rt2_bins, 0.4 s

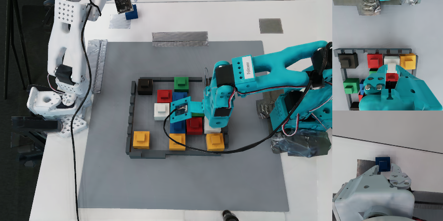R -298 -144 50, -27 7 -96, -21 97 13, 20. L 7 65 39, -2 3 -100, 100 6 -2, 15. Camera 247 4 547, -44 -6 -90, -8 100 -3

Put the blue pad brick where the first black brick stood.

0 128 128 120 127 124 129 211 128 128 125 129 128 128 255
